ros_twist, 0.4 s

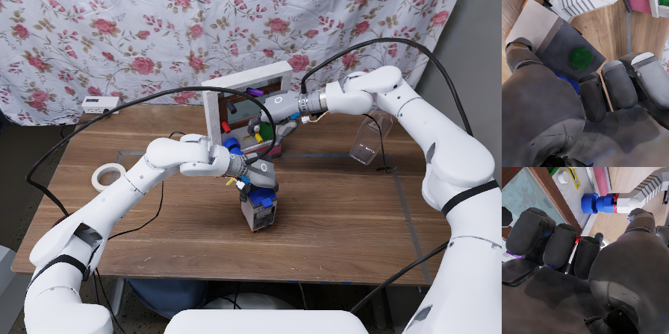R 606 -28 269, 2 20 -98, -49 -85 -19, 49, tips -44 -138 235, -40 -198 236, -13 -144 135, 8 -147 132, 29 -154 129. L 488 -9 165, 31 14 -94, 41 -91 0, 73, tips -69 125 226, -71 213 225, -25 147 126, -5 153 128, 13 161 121. Camera -9 17 968, 59 -1 -81, 1 -100 2

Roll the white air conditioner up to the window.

right_twist: {linear: {x: 0.000, y: 0.000, z: 0.000}, angular: {x: 0.00, y: 0.00, z: 0.00}}
right_gripper: {position: 0.052}
right_thumb: {thumb_x: 0.000, thumb_y: 0.000, thumb_z: 0.000}
right_index: {index_x: 0.000, index_y: 0.000, index_z: 0.000}
right_middle: {middle_x: 0.000, middle_y: 0.000, middle_z: 0.000}
right_ring: {ring_x: 0.000, ring_y: 0.000, ring_z: 0.000}
right_little: {little_x: 0.000, little_y: 0.000, little_z: 0.000}
left_twist: {linear: {x: 0.007, y: 0.002, z: 0.000}, angular: {x: -0.01, y: -0.02, z: -0.02}}
left_gripper: {position: 0.029}
left_thumb: {thumb_x: 0.000, thumb_y: 0.000, thumb_z: 0.000}
left_index: {index_x: 0.000, index_y: 0.000, index_z: 0.000}
left_middle: {middle_x: 0.000, middle_y: 0.000, middle_z: 0.000}
left_ring: {ring_x: 0.000, ring_y: 0.000, ring_z: 0.000}
left_little: {little_x: 0.000, little_y: 0.000, little_z: 0.000}
